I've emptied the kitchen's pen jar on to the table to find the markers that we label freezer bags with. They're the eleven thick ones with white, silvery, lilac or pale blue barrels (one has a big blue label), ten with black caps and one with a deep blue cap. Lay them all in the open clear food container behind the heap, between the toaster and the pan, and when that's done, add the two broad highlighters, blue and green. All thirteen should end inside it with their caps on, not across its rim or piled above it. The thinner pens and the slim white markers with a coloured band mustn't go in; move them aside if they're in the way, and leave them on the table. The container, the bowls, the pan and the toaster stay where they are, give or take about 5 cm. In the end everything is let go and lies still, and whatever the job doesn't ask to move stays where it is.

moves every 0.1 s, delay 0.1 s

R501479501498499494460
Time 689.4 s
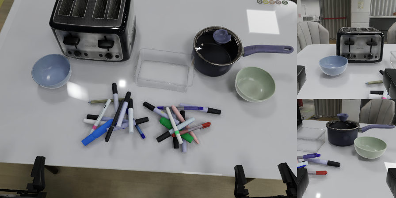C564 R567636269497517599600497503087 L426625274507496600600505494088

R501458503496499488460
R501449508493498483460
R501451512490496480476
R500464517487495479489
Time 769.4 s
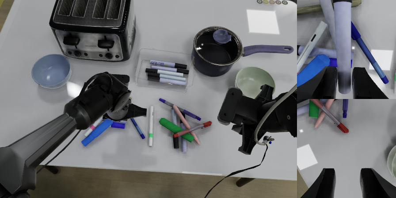C564 R557631295496597525542479588026 L478655308498599515600503491015

L503480500504500496490
L503492500
L504495501
L503495501
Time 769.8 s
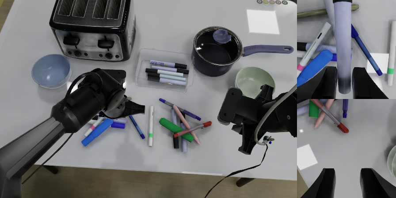C564 R557631295496597525542479588026 L478649307500598518600502491015

L503496501
L503496501
L503498501
L503499501
L502500501
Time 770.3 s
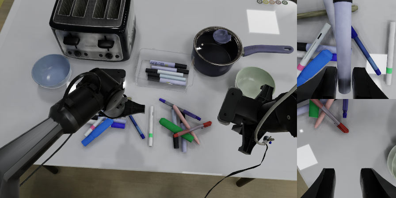C564 R557631295496597525542479588026 L478648307501598519600501491015

hold
hold
hold
hold
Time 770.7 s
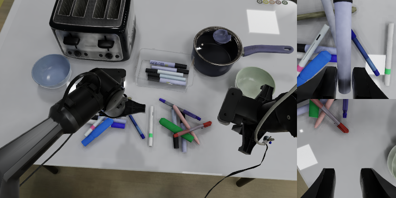C564 R557631295496597525542479588026 L478648308502598519600500491015

L505499512502508502490
L509498524504516503490
L511497531506521503490
L510499531506523504490
L509500531506523505490
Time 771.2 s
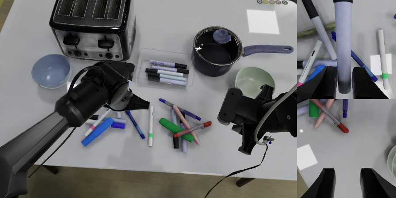C564 R557631295496597525542479588026 L482647314504597523597502474015

L508499531507523505490
L508498530507523505490
L507497529508523505490
L507496529509523505490
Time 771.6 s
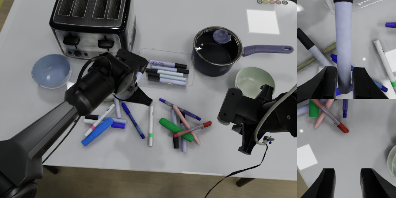C564 R557631295496597525542479588026 L486647322507596527586508449015

L508495529509523505490
L508495529509523505490
L508494528510523506490
L508493528510523506490
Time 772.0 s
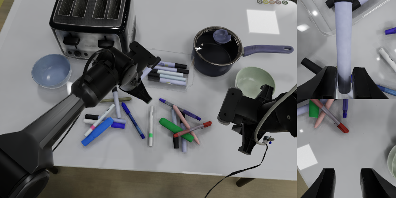C564 R557631295496597525542479588026 L488647329509594531568517429015

L508491528511522505490
L508490529511522506490
L508489529512522506490
L509489530512522506490
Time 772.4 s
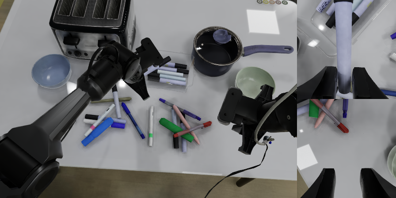C564 R557631295496597525542479588026 L491647337512593536546527415015

L508488530512521506490
L508487531513521506490
L509485531513521506490
L510485532513521507490
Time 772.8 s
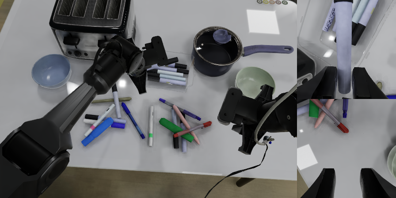C564 R557631295496597525542479588026 L494648344514590541520538410015

L510486532513521507490
L510491531513520507490
L509495530513520507490
L506493522510513504490
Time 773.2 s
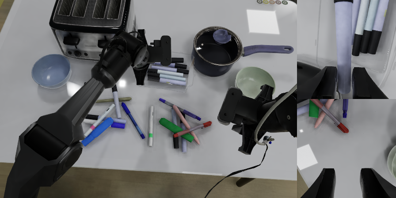C564 R557631295496597525542479588026 L498649353517587546493547412015

L505494518508508501490
L504494516507504498490
L504494515507502497490
L504492515507502497490
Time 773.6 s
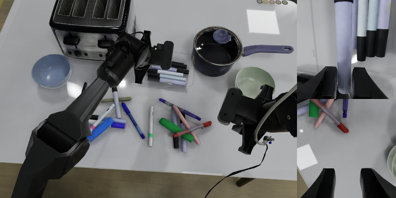C564 R557631295496597525542479588026 L499654357517587546481549415015

L504489514507501496490
L504487513507501496490
L504486513507501496490
L504486513507501496490
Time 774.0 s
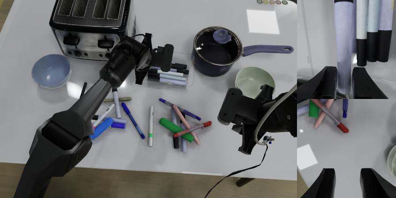C564 R557631295496597525542479588026 L500659359517587547478550416015

L504486513507501496490
L503483512507500496490
L503479511507500496514
L503477510507499495511
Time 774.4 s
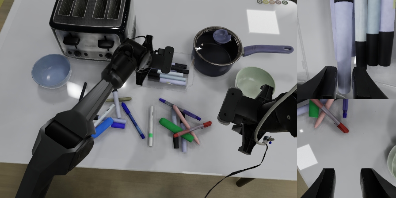C564 R557631295496597525542479588026 L500661360518587547477550416016

L503476510507499495507
L502477509506499496500
L502478508506499496500
L501480507505499496500
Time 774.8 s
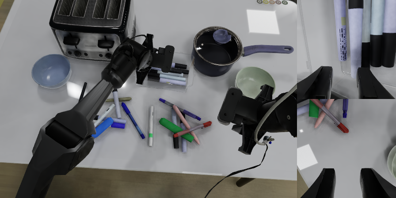C564 R557631295496597525542479588026 L501660361519585548477552418025

L500486505503499497500
L500489503
L501493501
L501496499
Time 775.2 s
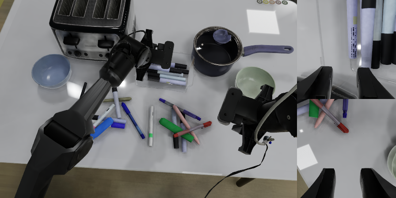C564 R557631295496597525542479588026 L501656363520583552479555419025

hold
hold
hold
L500502499
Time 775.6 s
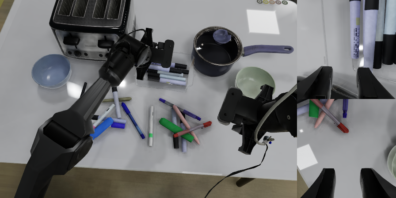C564 R557631295496597525542479588026 L501655363521583552480556419025

hold
hold
hold
hold
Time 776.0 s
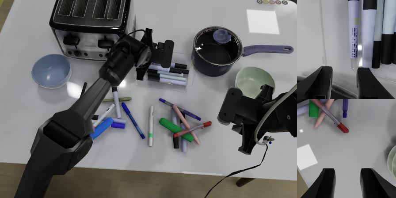C564 R557631295496597525542479588026 L501656362521583551480555419025

L496487493499496498500
L492475485497492496500
L489475481494487493500
L487480482492483491500
L487491482491480490500
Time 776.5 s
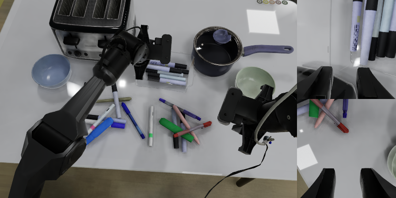C564 R557631295496597525542479588026 L499648359520584551491553416025

L486500483490479490500
L485504484490478491500
L485505485490478491500
L485506486490478491500
